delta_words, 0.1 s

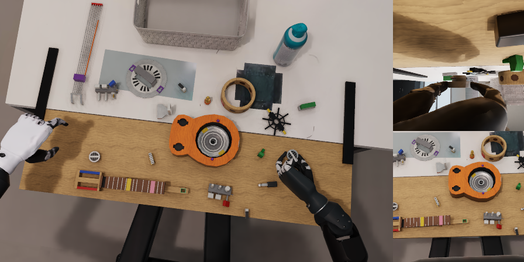R 282 996 133, 17 50 85, -98 -1 20, 32, tips -17 92 168, -16 148 178, -33 104 137, -39 104 115, -53 104 115. L -347 863 159, 52 85 -2, 45 -26 85, 60, tips 41 96 150, 42 176 145, 50 116 106, 63 116 91, 86 113 82. Camera 1038, 0 98 20, 100 0 0

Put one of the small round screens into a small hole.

R left 21 up 19 away 2 ccw 3 close 32 L right 0 tipaway 0
